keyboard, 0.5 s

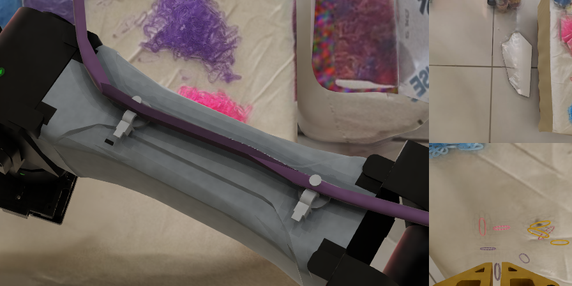R -44 739 169, -2 100 3, 30 -2 95, 1. L -353 483 211, -2 88 48, 100 2 0, 93. Camera 790, 13 96 25, 99 -13 0

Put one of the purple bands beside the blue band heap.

R> a54 f1 w67 i2 e46 j7 x1
